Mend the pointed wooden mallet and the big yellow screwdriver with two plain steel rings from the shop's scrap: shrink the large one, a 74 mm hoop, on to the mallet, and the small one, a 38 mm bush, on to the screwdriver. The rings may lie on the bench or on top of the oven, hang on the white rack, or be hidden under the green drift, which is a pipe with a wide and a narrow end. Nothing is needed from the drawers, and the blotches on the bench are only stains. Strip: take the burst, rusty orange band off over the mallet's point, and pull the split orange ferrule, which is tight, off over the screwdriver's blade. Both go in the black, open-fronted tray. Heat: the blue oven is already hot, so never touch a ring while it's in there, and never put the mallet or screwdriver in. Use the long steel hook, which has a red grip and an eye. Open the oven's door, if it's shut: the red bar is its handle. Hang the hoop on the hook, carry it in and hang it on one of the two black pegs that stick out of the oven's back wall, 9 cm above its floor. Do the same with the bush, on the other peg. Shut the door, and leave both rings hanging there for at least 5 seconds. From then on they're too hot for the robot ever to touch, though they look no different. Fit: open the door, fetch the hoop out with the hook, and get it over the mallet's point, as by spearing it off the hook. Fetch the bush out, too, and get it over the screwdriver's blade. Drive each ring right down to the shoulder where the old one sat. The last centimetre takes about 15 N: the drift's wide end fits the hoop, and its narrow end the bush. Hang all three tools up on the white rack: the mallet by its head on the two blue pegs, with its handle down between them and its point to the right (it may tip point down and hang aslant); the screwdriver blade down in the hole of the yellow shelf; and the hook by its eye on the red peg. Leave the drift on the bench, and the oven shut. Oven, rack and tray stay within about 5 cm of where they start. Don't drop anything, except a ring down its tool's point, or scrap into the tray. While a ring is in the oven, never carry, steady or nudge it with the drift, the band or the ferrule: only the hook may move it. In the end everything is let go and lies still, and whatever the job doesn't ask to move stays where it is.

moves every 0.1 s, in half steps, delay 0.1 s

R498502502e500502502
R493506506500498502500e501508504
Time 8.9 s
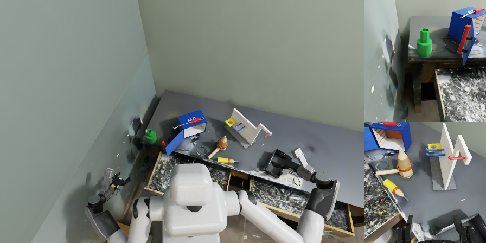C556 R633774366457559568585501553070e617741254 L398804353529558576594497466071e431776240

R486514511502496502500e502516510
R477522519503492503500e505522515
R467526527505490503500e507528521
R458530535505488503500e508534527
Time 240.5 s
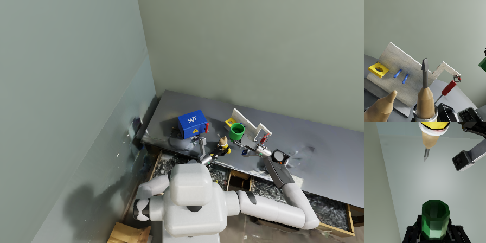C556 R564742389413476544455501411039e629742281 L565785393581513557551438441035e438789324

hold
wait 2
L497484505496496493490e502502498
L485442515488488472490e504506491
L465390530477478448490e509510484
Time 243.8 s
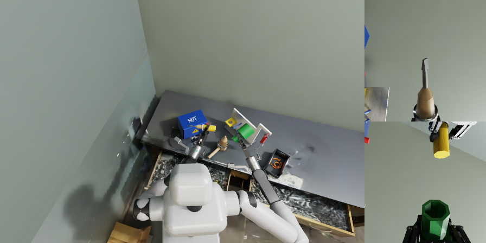C556 R575755396463466586488409459039e618756263 L533750410549491586488401496035e442794315

R466530485473494547490e470522474
R475514489485496528490e483514485
R489506496494498511490e493506495
R496500499
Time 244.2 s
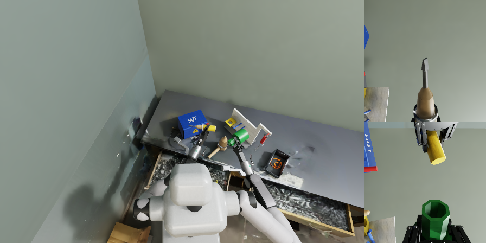C556 R570761394468472591515404476039e612760258 L533750410549490586488401496035e442794315

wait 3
R502502502e500500500
R514512507493502506490e498502500
R528528515484506512490e495504497
R541544518479510517490e492506493
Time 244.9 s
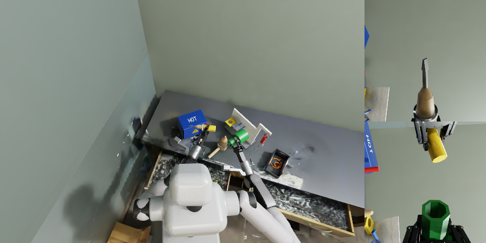C556 R572763395470475592519404480039e612760258 L533750410549490586488401496035e442794315

R549558518474512522490e489510494
R550570516467512527490e486510491
R550580512464512534490e484512491
R546584505463512538490e484514491
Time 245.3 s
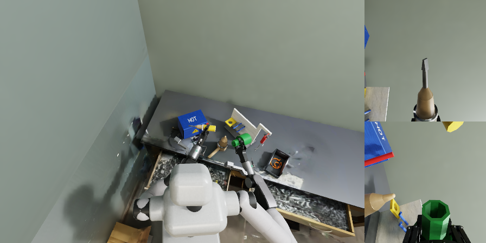C556 R581776398481492598536407499039e610762257 L533750410549490586488401496035e442794315

R536590498462510541490e481514490
R525590493462506545490e479516490
R516584486465504548490e480516492
R502574481468502550490e480514492
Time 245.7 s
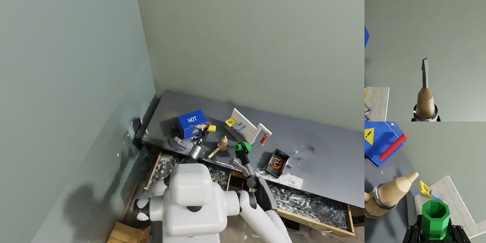C556 R587795397485515598565427521039e606765255 L533750410549490586488401496035e442794315

R490562480472500551490e480514492
R481548479476498550490e480516492
R477534480482498549490e480514492
R476520483485498546490e480512494
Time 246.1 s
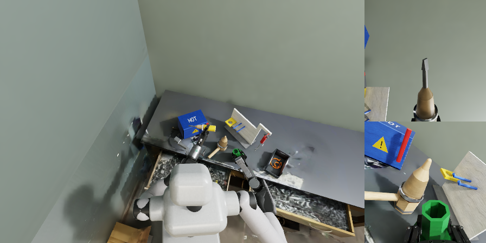C556 R583808393476527593586462534039e602768253 L533750410549490586488401496035e442794315

R474512483489496543490e483512495
R479502486493496536490e485510497
R486498491496496529490e489508496
R489494494498498521490e491506498
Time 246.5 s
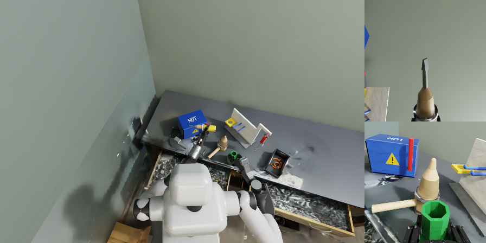C556 R577810389464525590592492539039e599770252 L533750410549490586488401496035e442794315

R495496497499500513490e496504499
Re498502500
hold
hold
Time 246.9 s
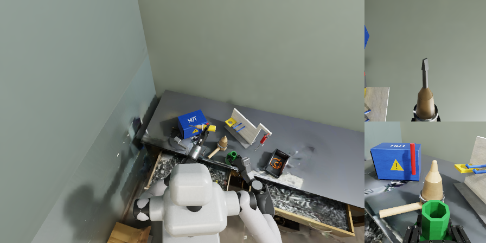C556 R576809388462523589592500539039e598770252 L533750410549490586488401496035e442794315

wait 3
R500512500
R500524500
R498530500
R498522500
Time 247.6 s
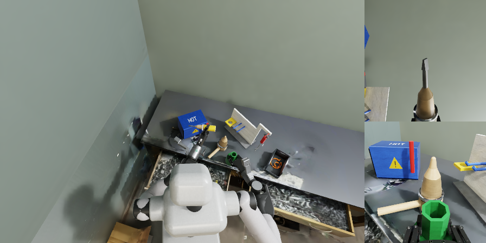C556 R577812389462523590592499539039e598771252 L533750410549490586488401496035e442794315

R498516498
R496508499500500500525
R496504499500500500525
R496502499500500500522
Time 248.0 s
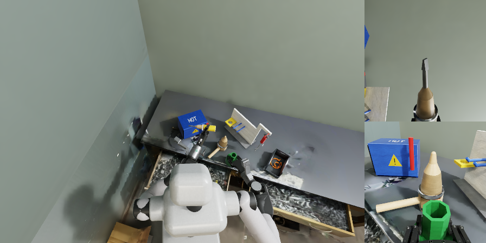C556 R577814389462523590592499539049e597772253 L533750410549490586488401496035e442794315

R498502498500500500506
hold
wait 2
R504492491
R508480482
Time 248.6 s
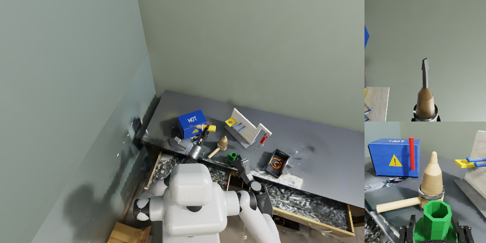C556 R576814388462523590592499539062e597772252 L533750410549490586488401496035e442794315

R513470473
R514466468
R515466466
R515466466
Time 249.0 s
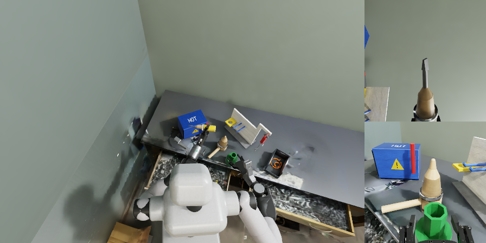C556 R579808383462522590592499539062e597767248 L533750410549490586488401496035e442794315

R510482478
R504496491
hold
hold
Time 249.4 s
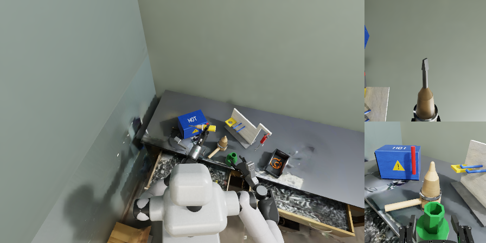C556 R580805380462523590592499539062e596764245 L533750410549490586488401496035e442794315

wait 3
R495470524504498511500
R491442545511496524500
R490428557516496527500
R492432559514496526500
R481434553512494530500
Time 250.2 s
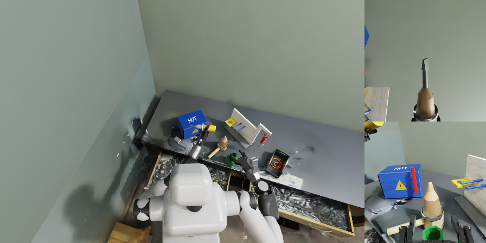C556 R579793388458510590591512540062e598769250 L533750410549490586488401496035e442794315

R476434550515492532500
R469444539513492532500
R469452529511494530500
R467462519510494527500
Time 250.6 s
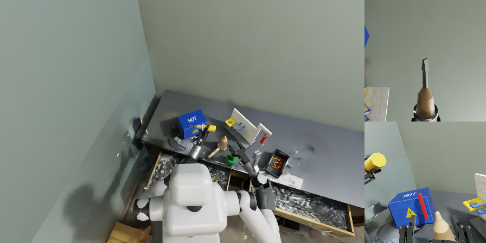C556 R574781396454491588584529546062e598776258 L533750410549490586488401496035e442794315

R468468515507494525500
R466470511508494527500
R463472508508492529500
R460474506508492529500
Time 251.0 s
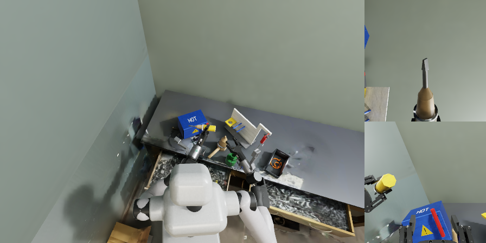C556 R567774399453477585575541552062e595781262 L533750410549490586488401496035e442794315

R460472504508492529500
R458472503509492531500
R458474503509492531500
R456474503509492531500
